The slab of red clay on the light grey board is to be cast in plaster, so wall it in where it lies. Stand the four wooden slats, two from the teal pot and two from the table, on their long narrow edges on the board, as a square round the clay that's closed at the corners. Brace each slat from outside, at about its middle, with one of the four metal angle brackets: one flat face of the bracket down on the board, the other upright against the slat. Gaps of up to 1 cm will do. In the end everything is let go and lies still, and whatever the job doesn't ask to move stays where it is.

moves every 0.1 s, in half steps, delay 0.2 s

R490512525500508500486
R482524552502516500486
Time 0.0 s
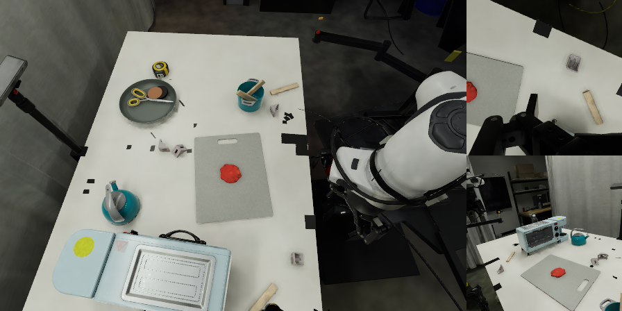C562 R562648290496600499537501407089e664550349

R472534577502522500489
R466540590504526503500
R465540594503528505500
R475530569503522505500
R477530567503522505500
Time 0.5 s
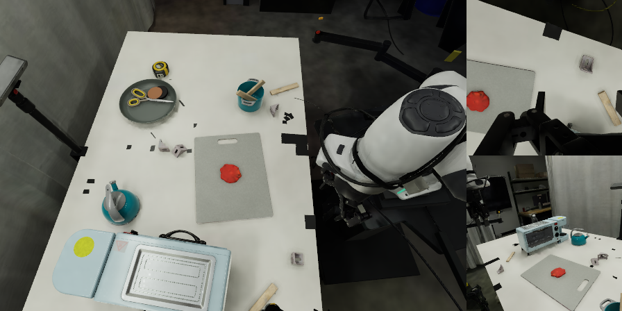C562 R559652298497600500530500404075e664550348

R477532571503524505500
R473536583505526505500
R477530569504522503500
R479532572504522503500
R478534576503524505500
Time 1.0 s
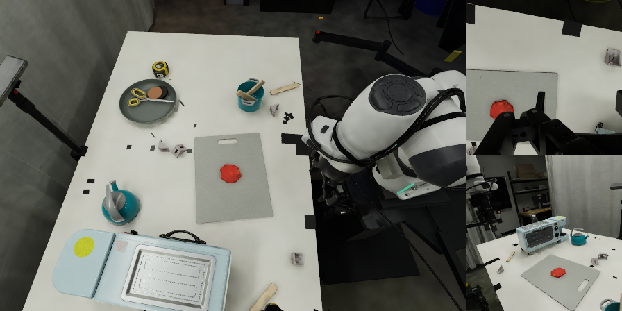C562 R554658313496600501514502401075e663550346

R475538585505526505500
R481532570506522503500
R481534570506522503500
R480534574503524505500
R479538586503528505500
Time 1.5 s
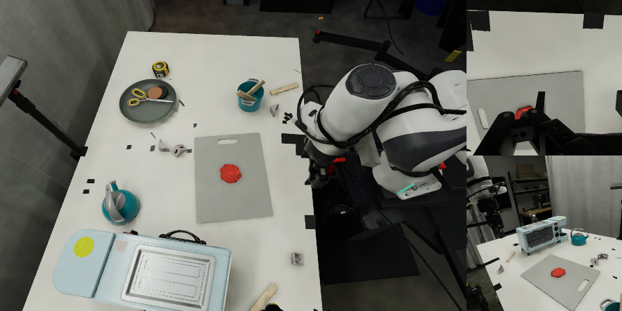C562 R551664325496600503502503400075e660549344

R485532571504522503500
R485534573504522503500
R484536574506524503500
R483540586505528505500
R487532569504522503500
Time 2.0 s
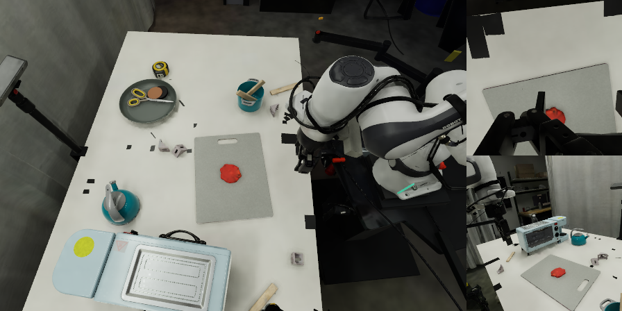C562 R547670339495600505487504401075e655548343

R489534571504522503500
R488536575503524505500
R486540587505528505500
R491534569504522503500
R491536571504522503500
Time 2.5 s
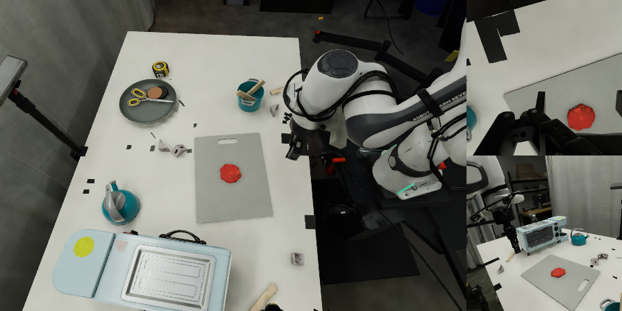C562 R545675351494600507475505403075e649547343

R490536575504524503500
R489540585503528505500
R489532569504522503500
R489534571504524503500
R488536577504526503500
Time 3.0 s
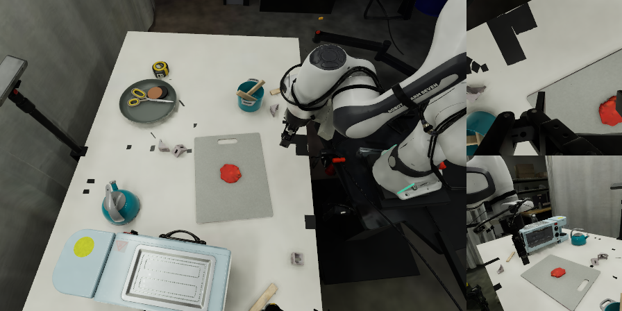C562 R544683366494599509459505409075e640546344

R486538587503528505500
R489532571504522503500
R491536573504522503500
R490536577503524505500
R490540588503528505500
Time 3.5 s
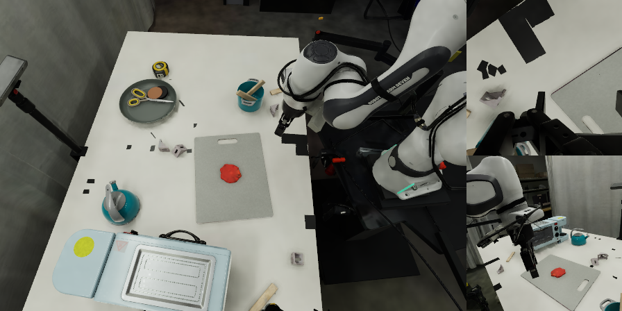C562 R544689379493599511446506416075e631547348

R493534572501522504500
R493536574502522502500
R494538578503524505500
R494542588503528505500
R495534572503522505500
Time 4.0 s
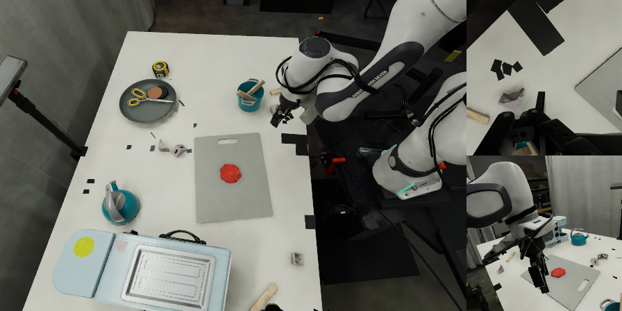C562 R543695392493599513435505424075e622549353

R497538574504522503500
R498540577503524505500
R499542587503528505500
R499536571501522504500
R500538575501522504500
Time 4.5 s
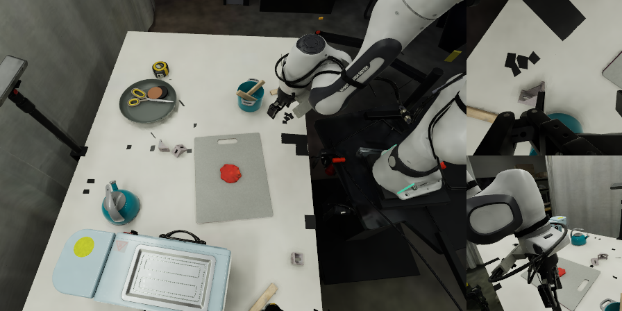C562 R544701406492599515424504435075e614552360

R501538573501524504500
R503536573501524504500
R502534567501522504500
R499526548501518504500
R498522538501516504500
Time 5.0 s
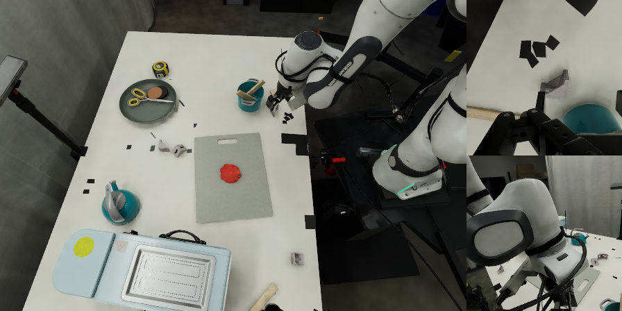C562 R545707419492598517416503446075e607556366

R497518532499514504500
R499514530499514504500
R499512530499512504500
R498512526499510504500
R498512524499510504500
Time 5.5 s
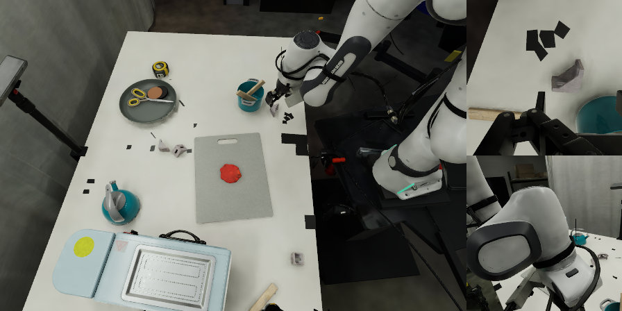C562 R546711426492598518412502452075e604559370

R499512522499508504500
R499512520499508504500
R498510516500506502500
R496506510
R495504505
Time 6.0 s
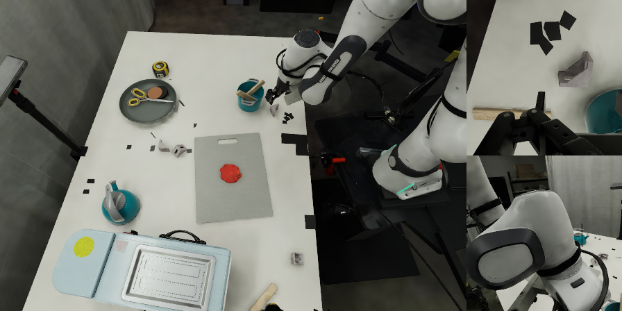C562 R547713429492598519410501456075e602560372

R495502505
R495502503
R495502503
R498502502
hold
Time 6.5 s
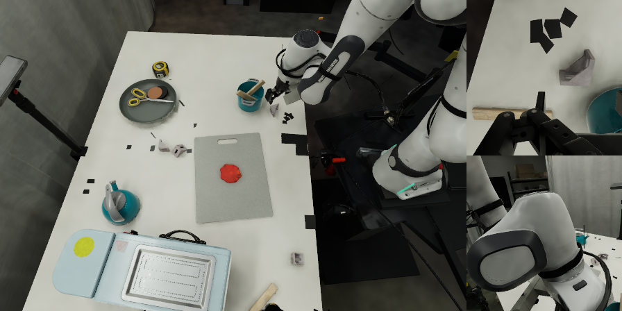C562 R547713430492598519410501456075e602561373

hold
hold
hold
hold
hold
R498512502500506500500
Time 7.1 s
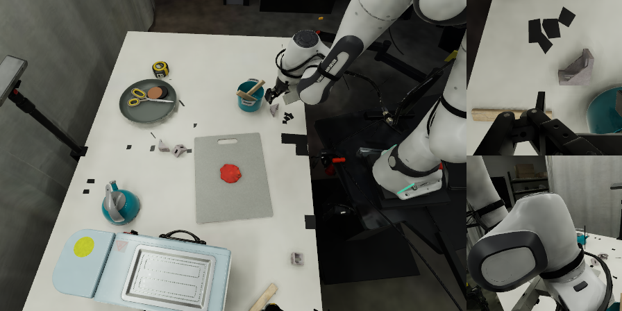C562 R546713430492598519410500457075e601561373

R498526502500510500500
R495542503500510500500
R495550503500510500500
R495544503500506498500
R495540505
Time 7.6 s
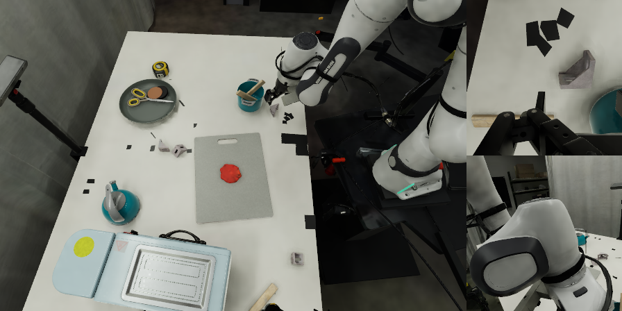C562 R546716430492598519408499461075e600563374

R495532505
R495526507
R495522505
R497516504
R497514504
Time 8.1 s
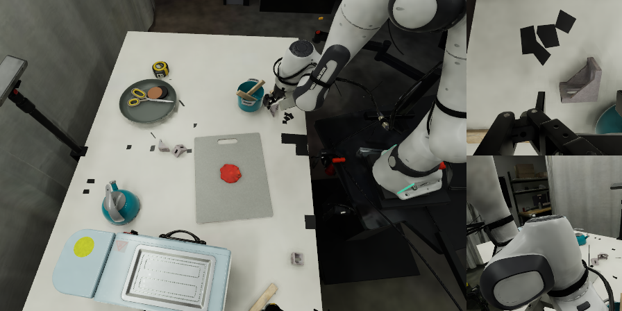C562 R546723431492598518407500463075e595568377

R497516504
R497518504
R500514502
R500510502
R500504502
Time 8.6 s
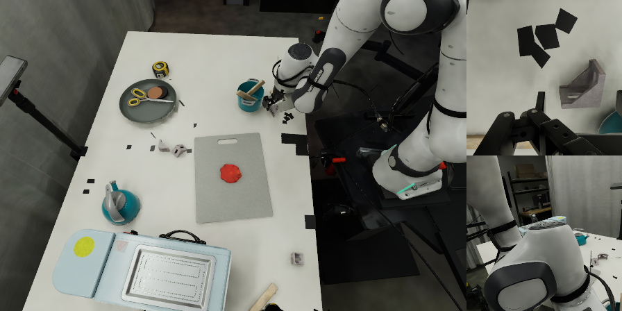C562 R546726431492598518407500463075e593570379

hold
hold
hold
hold
hold
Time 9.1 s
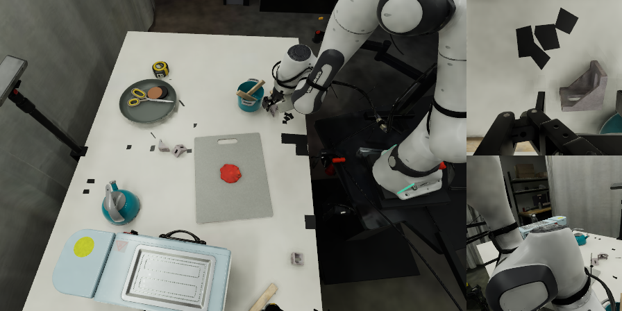C562 R545727432492598518407500463075e592571379

hold
hold
hold
hold
hold
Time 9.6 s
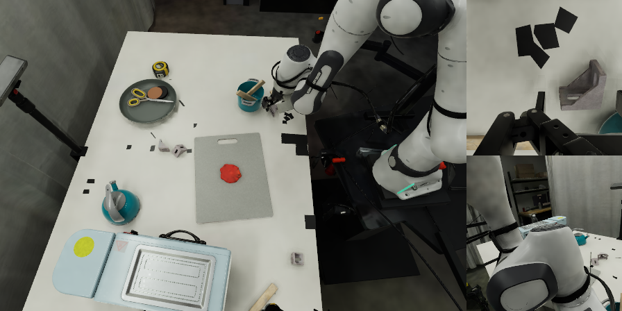C562 R545727432493598519407500463075e591571378

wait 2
R500500498500500500460
R500500498500500500460
R500500498500500500460
R500500498500500500460
R500500498500500500460
R500500500500500500460
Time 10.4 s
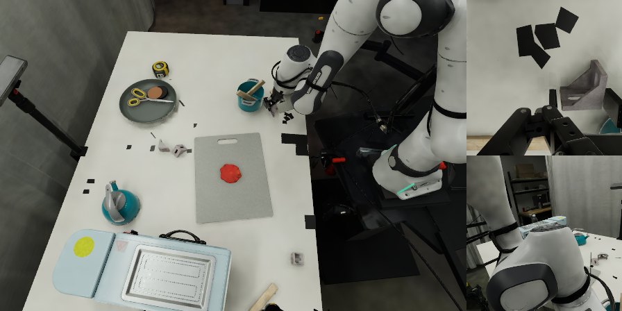C562 R545727432493598519407501463048e591571378

R500500498500500500460
R500500498500500500460
R509480493500502500460
R516460488
R519444469492502501490
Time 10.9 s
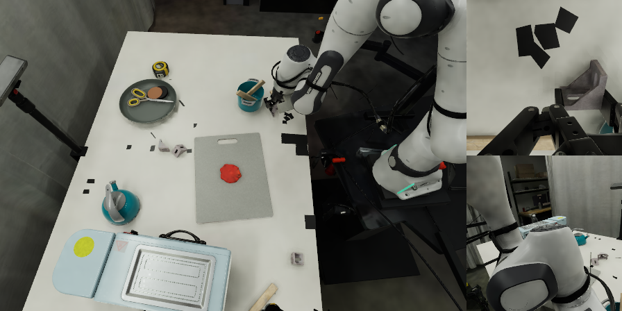C562 R545727432493598519407501463041e592570378

R518428450486504500490
R508436424474504498490
R498446411464504494490
R497458427468502495490
R491470428466500495490
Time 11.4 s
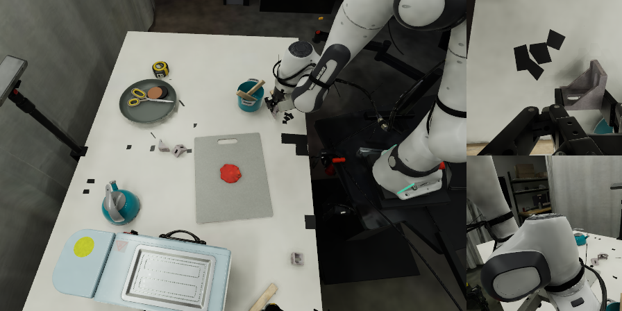C562 R545722424494599512406498467041e597566377

R487480425464500494490
R484484433468500495490
R477484430466500495490
R473486425462502494490
R474488435466502495490
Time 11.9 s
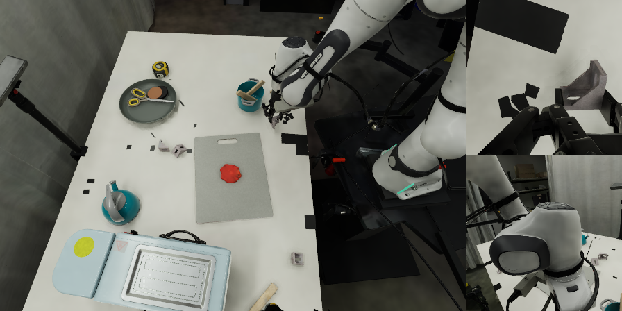C562 R543720409497600491404495473041e602563378

R468490434464502496490
R467494428460502496490
R469496437464502496490
R466496434462502496490
R464496430460502496490
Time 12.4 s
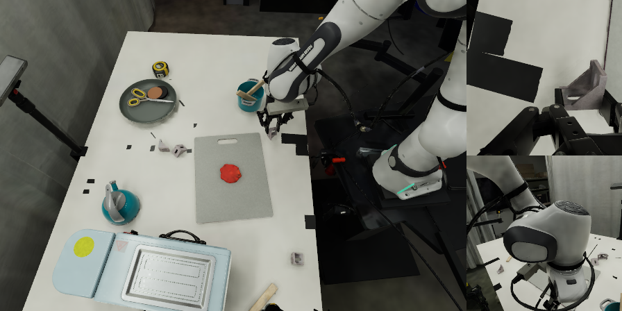C562 R539719393501596471403494478041e601564379

R465494438462502496490
R462494433462502496490
R461494427458504496490
R463494436462504496490
R462492433460504494490
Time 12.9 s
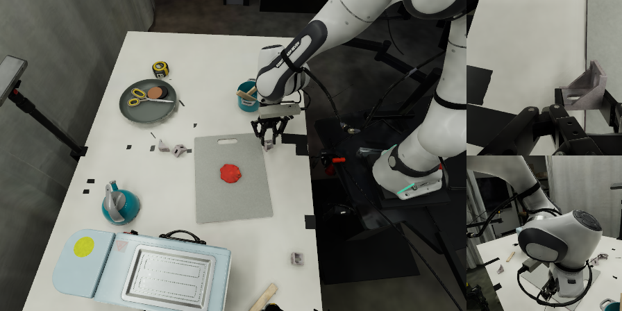C562 R534719379504587451402495483041e598569383

R460492429458504494490
R461490437462504494490
R460492435462506494490
R461492437465506492490
R464492444467506493490
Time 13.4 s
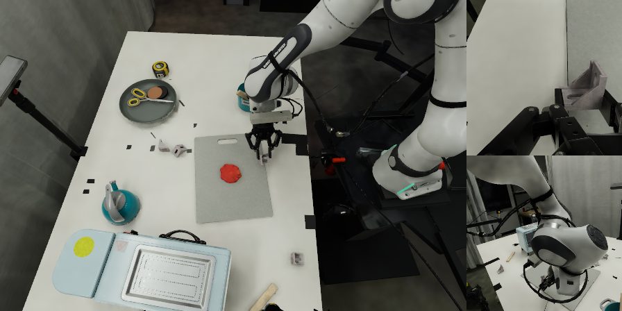C562 R529720364507574433401497486041e593576388

R466500456471506493490
R471504467477506494490
R475504480483504495490
R479506491488504496490
R482506497492502499490
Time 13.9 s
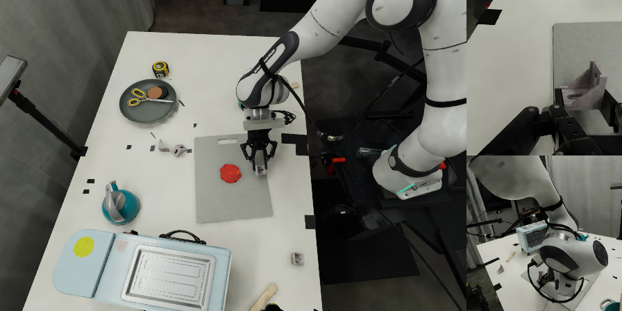C562 R526722354508562422401499489041e589584392

R486504502494502499490
R487504504
R487506506
R489508506
R489508508
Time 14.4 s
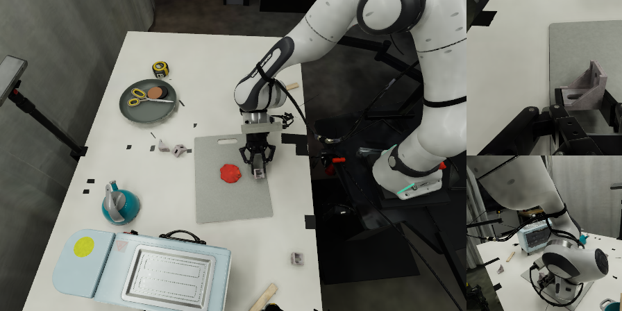C562 R525726352508559420400500490041e587589394

R491506509
R490502511
R490498511
R490498511
R490498511
